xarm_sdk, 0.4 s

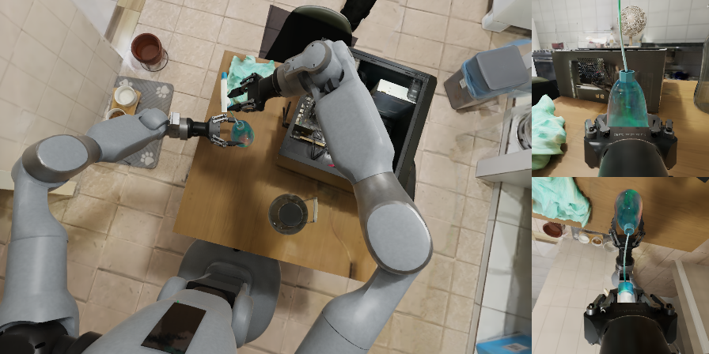R 586 64 308, -20 74 -64, -96 -27 -1, 31. L 581 45 72, 23 -94 -25, -97 -24 0, 73. Camera 325 -105 1015, 13 3 -99, 25 -97 0
right.set_servo_cartesian([586.4, 64.0, 307.7, -178.9, 50.4, -73.3])
right.set_gripper_position(255)
left.set_servo_cartesian([581.2, 45.4, 72.4, 179.6, -75.5, -75.8])
left.set_gripper_position(610)

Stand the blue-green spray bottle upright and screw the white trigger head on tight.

right.set_servo_cartesian([584.9, 50.7, 261.8, -179.3, 50.3, -73.9])
right.set_gripper_position(86)
left.set_servo_cartesian([579.8, 47.1, 68.5, 179.0, -74.7, -75.2])
left.set_gripper_position(383)
